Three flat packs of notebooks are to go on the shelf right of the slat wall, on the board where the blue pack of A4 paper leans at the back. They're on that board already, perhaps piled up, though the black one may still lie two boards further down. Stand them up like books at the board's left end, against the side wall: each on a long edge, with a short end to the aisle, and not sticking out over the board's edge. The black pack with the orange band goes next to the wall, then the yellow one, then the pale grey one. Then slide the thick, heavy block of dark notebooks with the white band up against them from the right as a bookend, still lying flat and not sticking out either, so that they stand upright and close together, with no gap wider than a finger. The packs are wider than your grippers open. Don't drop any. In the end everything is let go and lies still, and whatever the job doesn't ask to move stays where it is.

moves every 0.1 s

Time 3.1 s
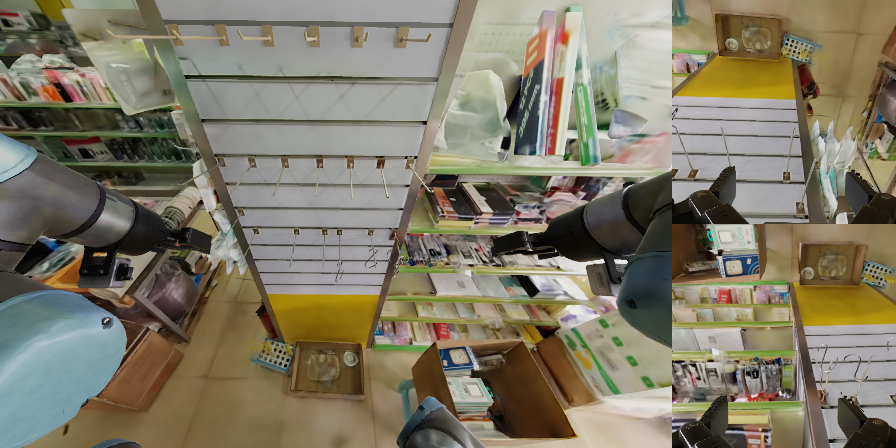C542 R593588323503588548400501504087 L424590327499588548400500499088

R502504505502503501490
R504507510504505503490
R509517523510511507490
R512522532514515510500
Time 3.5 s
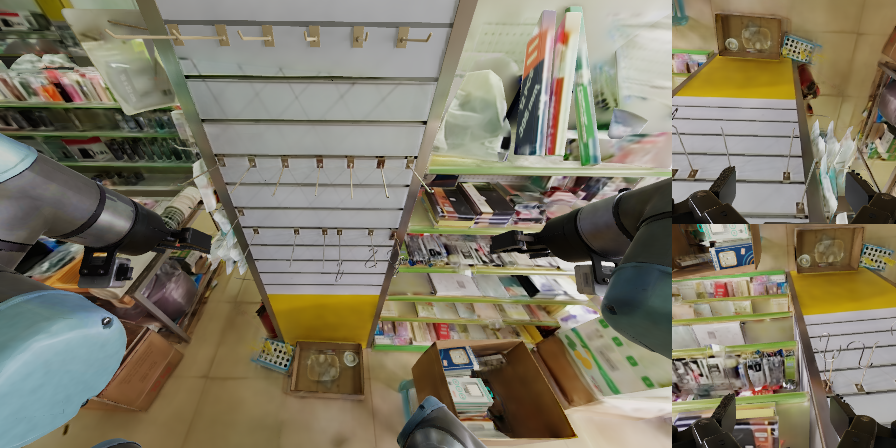C542 R595591329503584554401496512077 L424590327499588548400500499088

R518534546520522516500
R521538553523524520500
R524545560526526525500
R525545562526524527500
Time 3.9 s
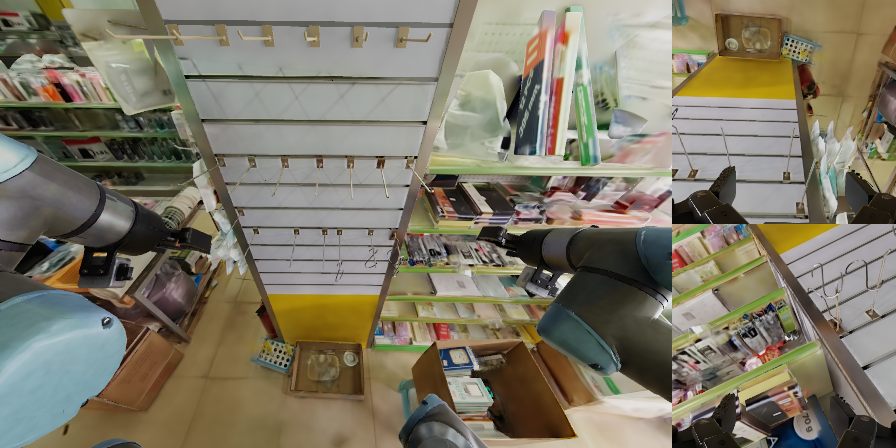C542 R603605348504566575413465535077 L424590327499588548400500499088

R524545561525521529500
R515530540517513521500
R514528538516511520500
R509517525511507513500
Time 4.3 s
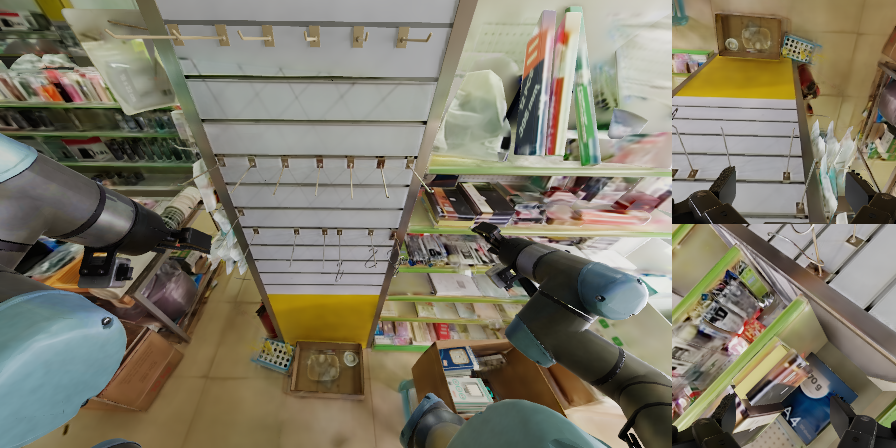C542 R609616364503547588434435537077 L424590327499588548400500499088

R515531539516509522500
R509519525511505515500
R515532539516508523500
R509517525511505514500
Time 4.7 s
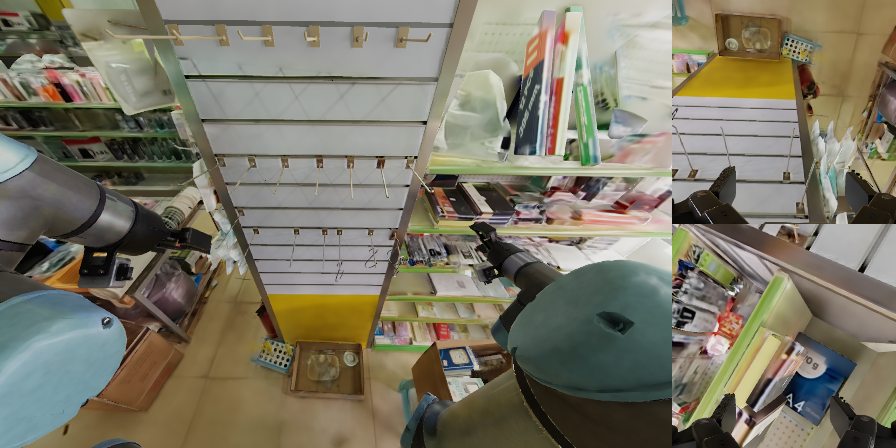C542 R613624376502532595454416529077 L424590327499588548400500499088

R515531539517506524500
R516530543519505526500
R520539551521504531500
R516532543518502526500
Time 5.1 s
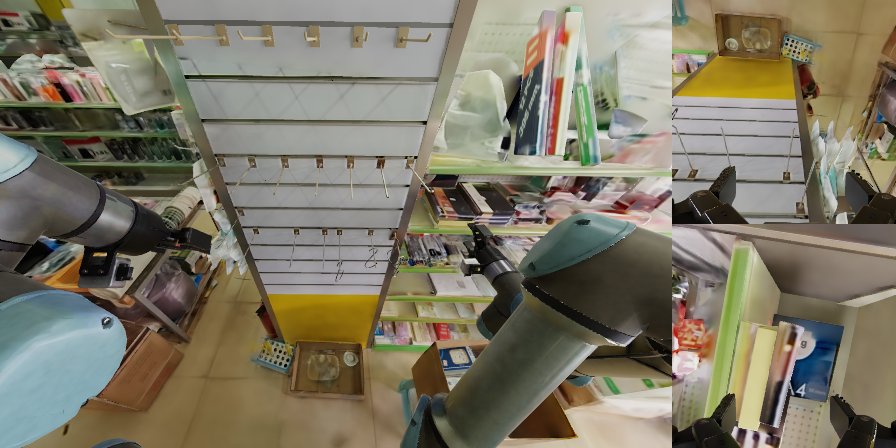C542 R620635391501510600485402510077 L424590327499588548400500499088

R511522529512500518500
R507516521509500513500
R503507509504500506500
R501504504502500502500
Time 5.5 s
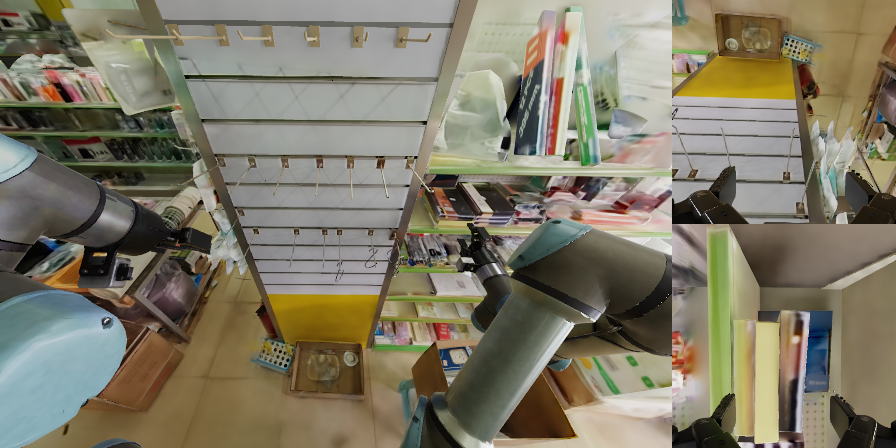C542 R622640398501500600500400500077 L424590327499588548400500499088

hold
hold
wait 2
R500500505
R500500509
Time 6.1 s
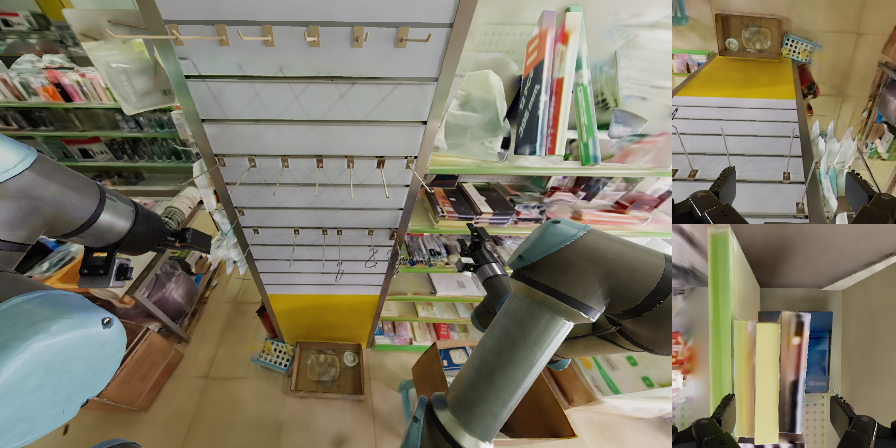C542 R622640399501500600500400500077 L424590327499588548400500499088

R501500521
R501501528
R501501533
R501501532
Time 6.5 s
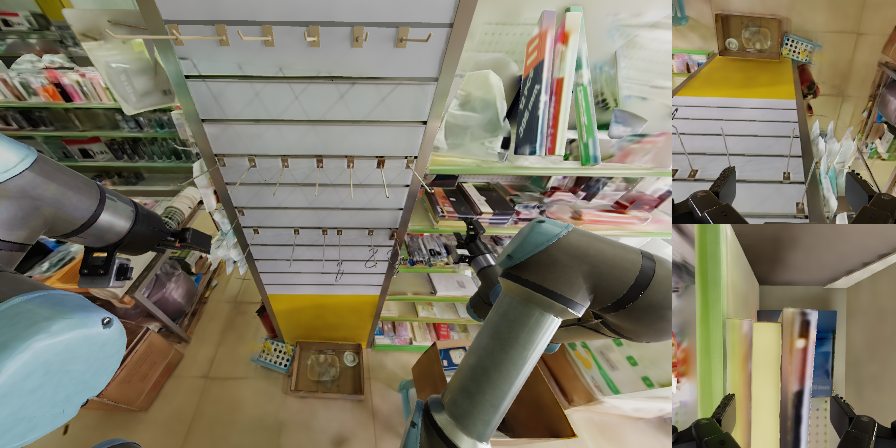C542 R622641408501500600500400500077 L424590327499588548400500499088

R501500526
R500500521
R500500512
R500500508
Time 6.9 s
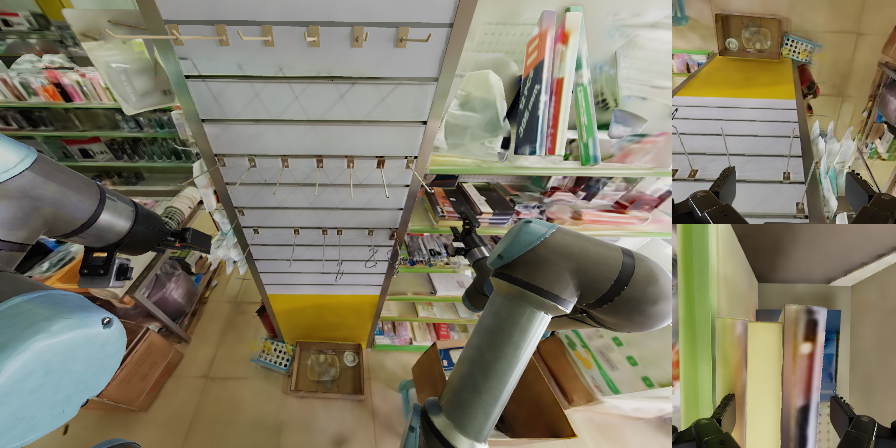C542 R622641415501500600500400500077 L424590327499588548400500499088

R501500502500500501470
R500500501500500501470
R500501500500500500471
R501501500500500500485
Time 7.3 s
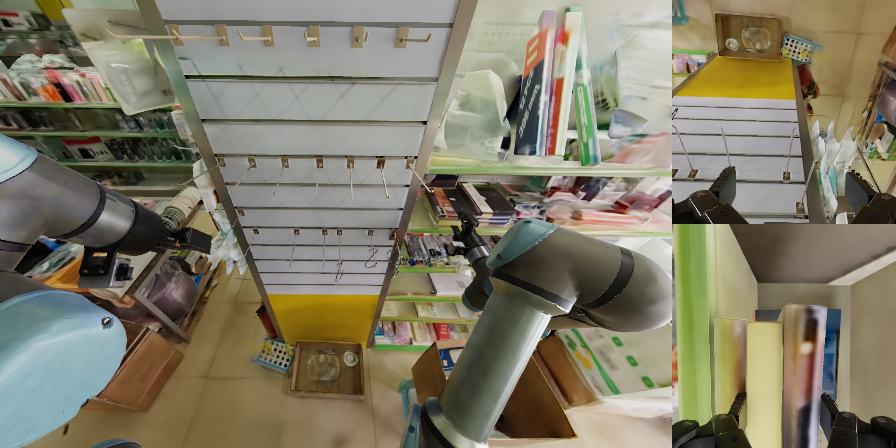C542 R622641415500500600500400500059 L424590327499588548400500499088

R501500500500500500489
R501500500500500500489
R501500500500500500489
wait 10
R500499500
hold
R500497495
R500496490
R499496481
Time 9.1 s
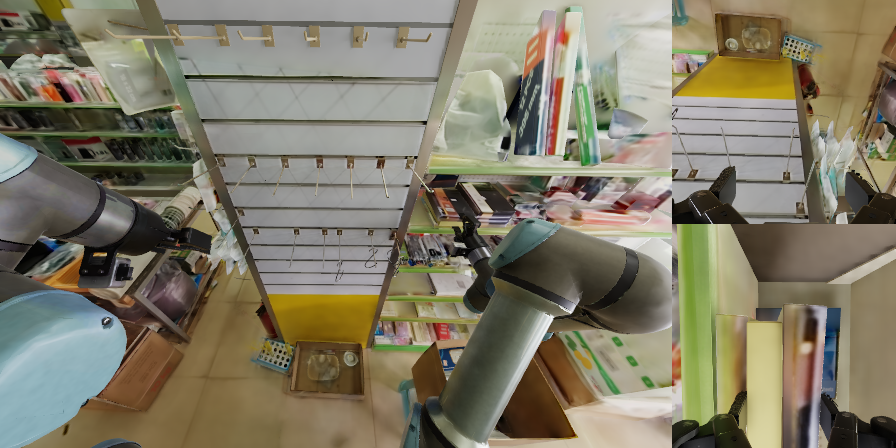C542 R623640413501500600501400500059 L424590327499588548400500499088

R497496476
R497496473
R497497475
R497498483500500499518
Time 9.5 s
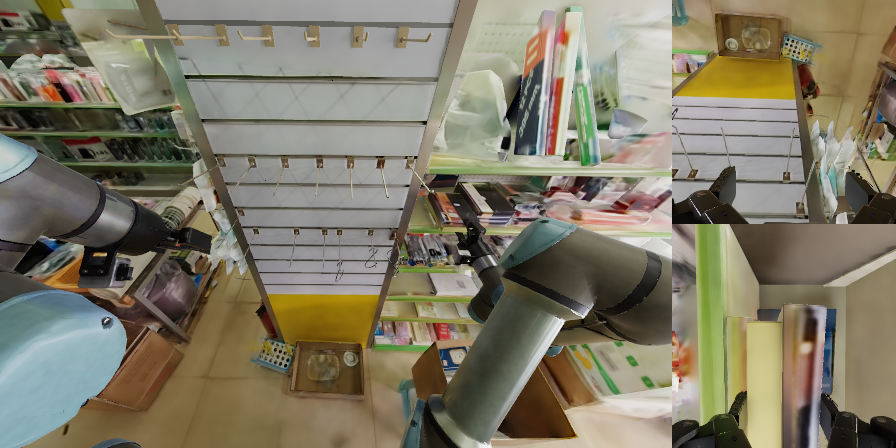C542 R623640405501500600501400500059 L424590327499588548400500499088

R497499490500500499518
R498499503500500500518
R499499511501499500511
R498499520
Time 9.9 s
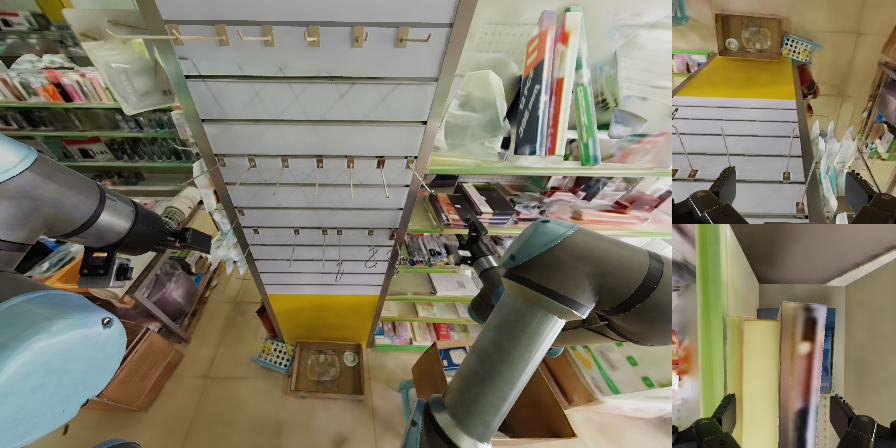C542 R623640406501500600500400500077 L424590327499588548400500499088

R497500523
R497501518500500500460
R498501512500500500460
R498501504499500500460
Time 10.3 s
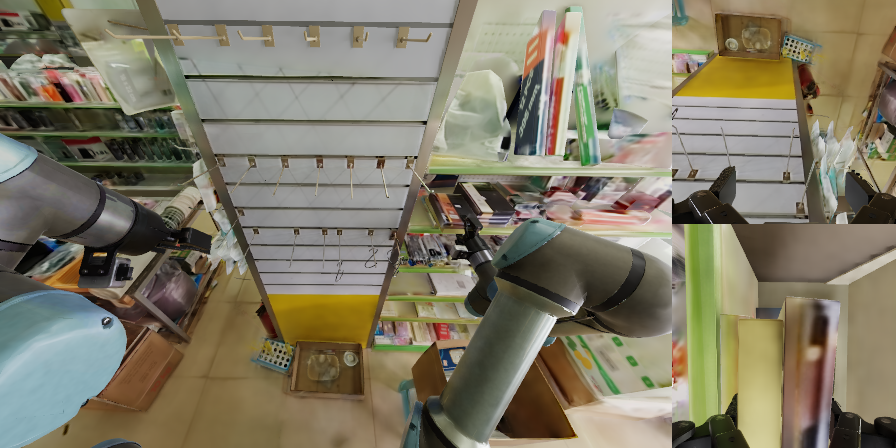C542 R623640411501500600500400500061 L424590327499588548400500499088

R497500502500499500460
R497499500500499500460
R497499500500499500460
R497498501500499500460
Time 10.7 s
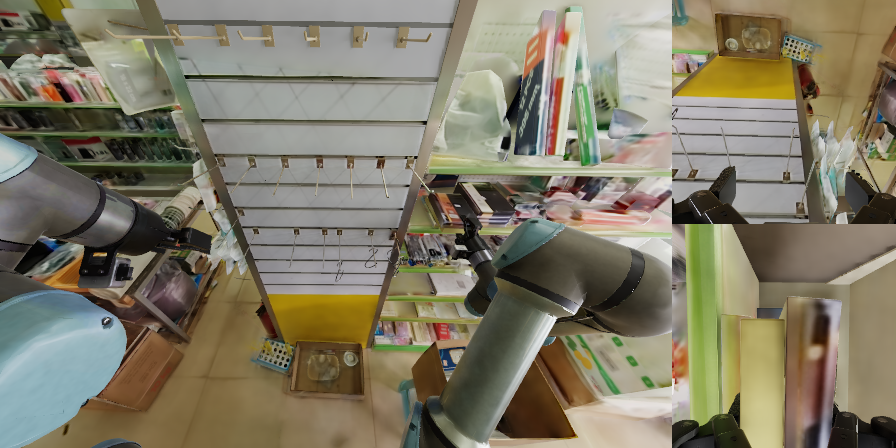C542 R623641411501500600500400500059 L424590327499588548400500499088

R497498501
R497498500
R498498500
hold
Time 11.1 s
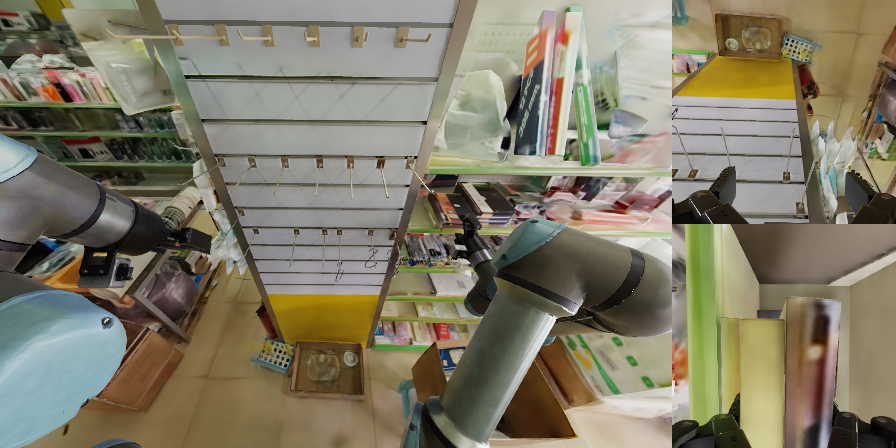C542 R622641411500500600500400500059 L424590327499588548400500499088

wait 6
R498498500500500499490
R496497500500500497490
R486494500500500492490
R479493500500501487490
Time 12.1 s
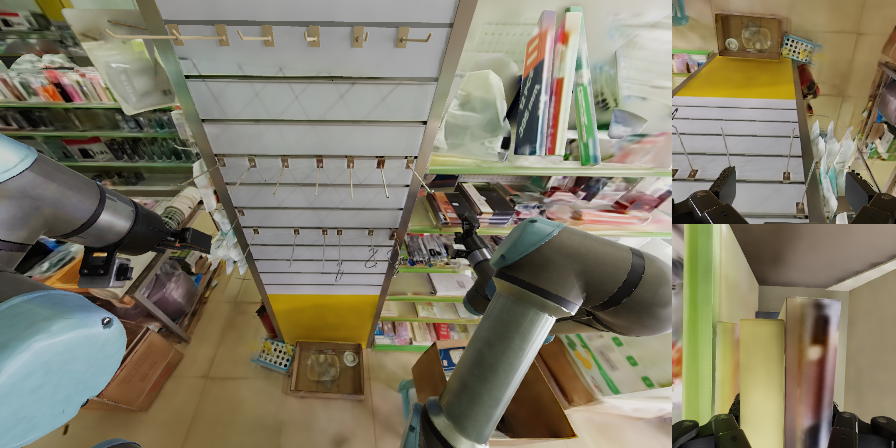C542 R619639411500500600494400500059 L424590327499588548400500499088

R470491501499500479490
R469492501499500474490
R470494502499500469490
R473496502500500467490
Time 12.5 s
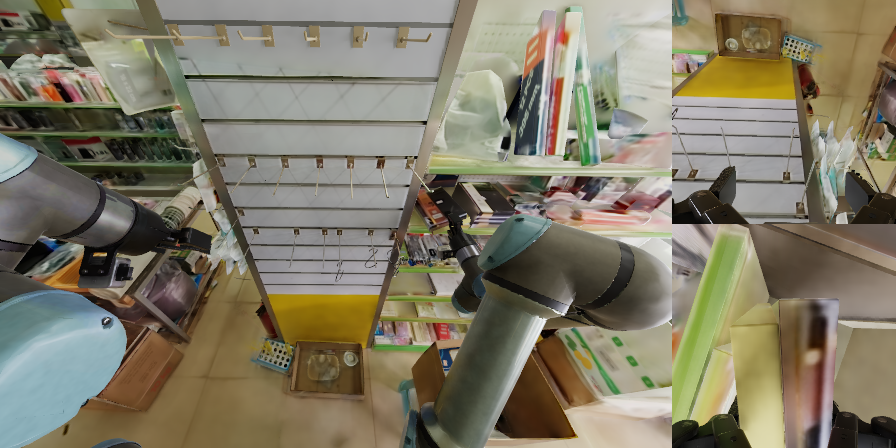C542 R609636412500500600462407500059 L424590327499588548400500499088

R480495503500501465490
R482496504499500465490
R485497506498501465490
R485499508498500466490
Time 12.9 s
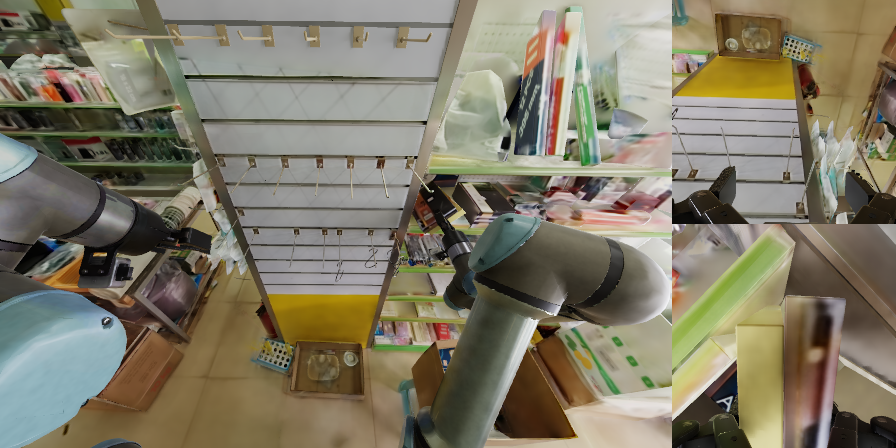C542 R602633413501499600426433500059 L424590327499588548400500499088

R486500510499500466490
R487501512499500466490
R488504515498501465490
R489504518498501465490
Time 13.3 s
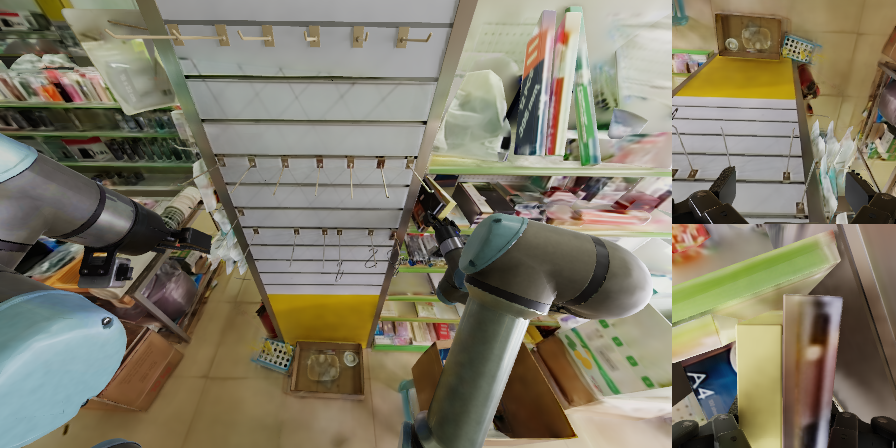C542 R597632418500499600405470500059 L424590327499588548400500499088

R492505525498501470490
R494505529499500475490
R497506529499500485490
R499507525499500491490
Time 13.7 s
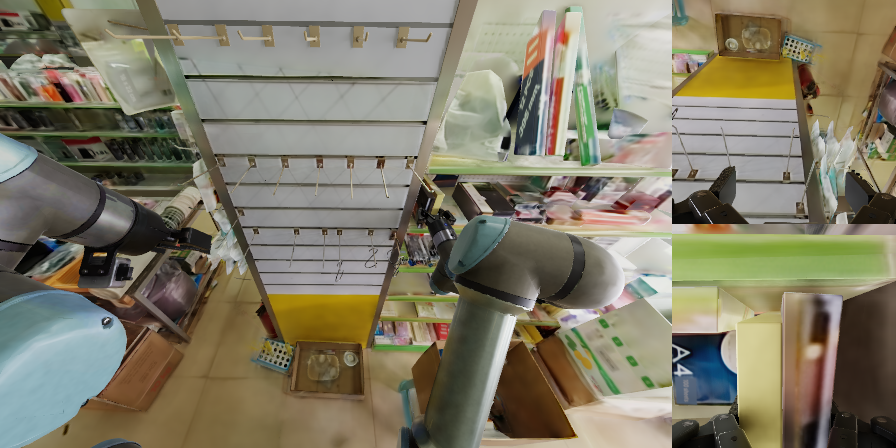C542 R594632427500499600400499500059 L424590327499588548400500499088

R501507516
R500507510
R500507504
R500506503
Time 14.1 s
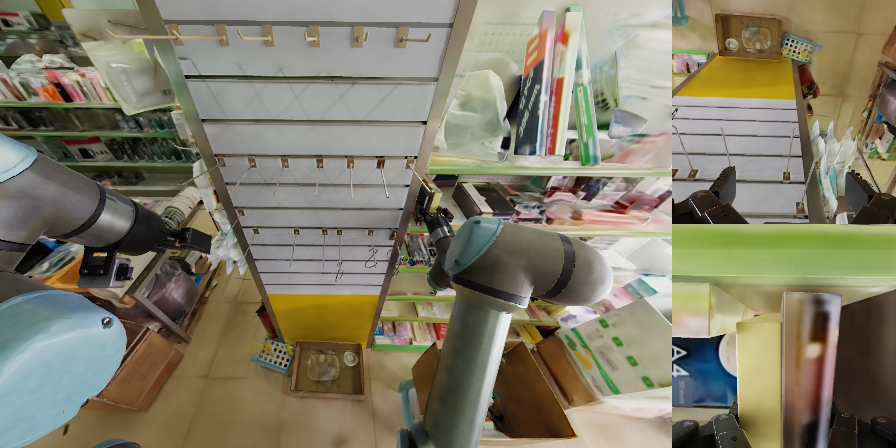C542 R594633430501499600400500501059 L424590327499588548400500499088

R501505501
R501505500
R501505500
R501504500
R501503500
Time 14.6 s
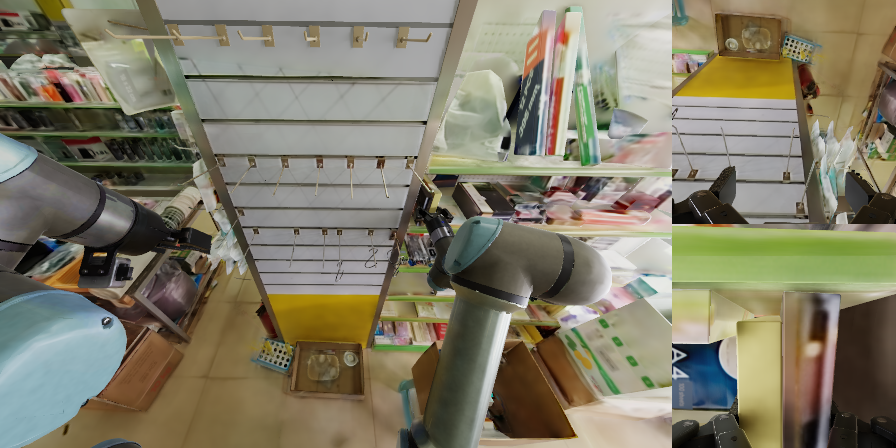C542 R594634430501500600400500501059 L424590327499588548400500499088

hold
hold
hold
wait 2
R500500500500500500515
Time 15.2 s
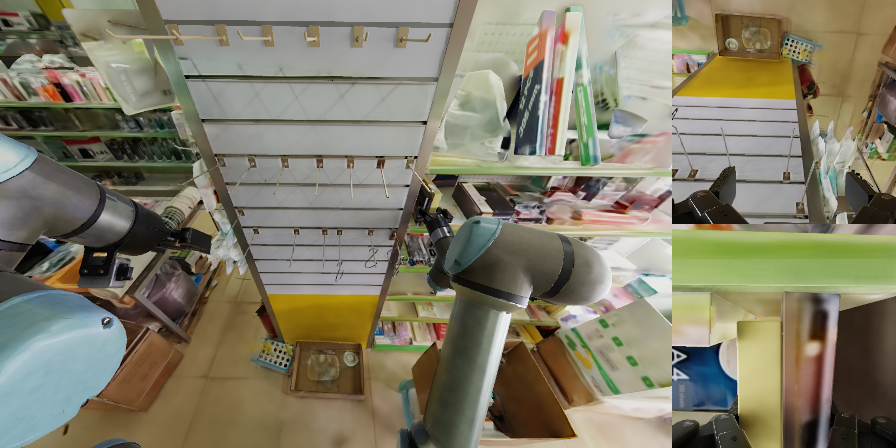C542 R594634430501500600400500501059 L424590327499588548400500499088

R500500500500500500515
R500500500500500500515
R500500500500500500512
hold
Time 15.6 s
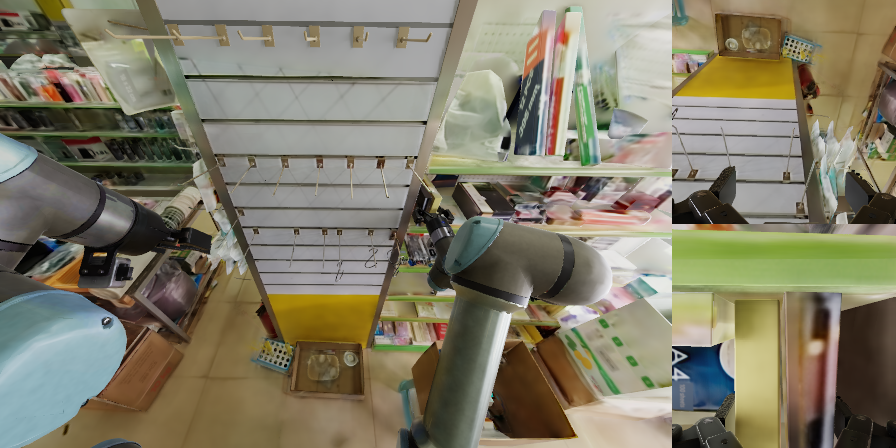C542 R595634430501500600400500501074 L424590327499588548400500499088

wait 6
R499500499
R499500497
R499500485
R500499473
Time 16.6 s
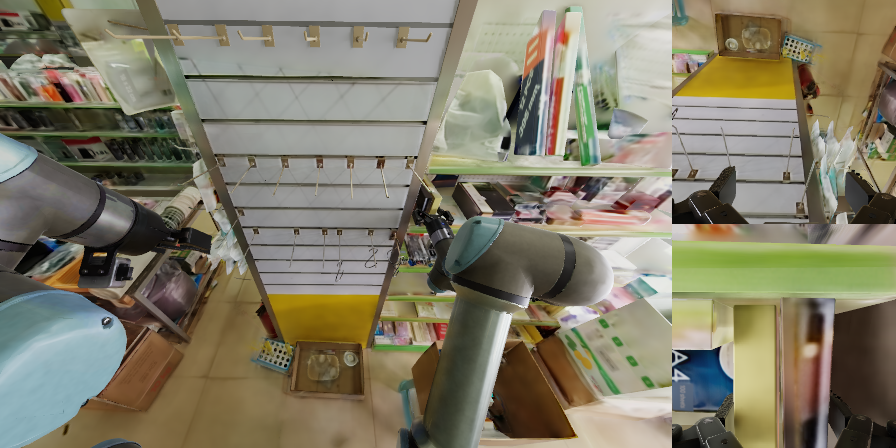C542 R594635427501500600400500501074 L424590327499588548400500499088

R503498457500500497500
R505498450500500493500
R511498451499500479460
R515499458497500466460
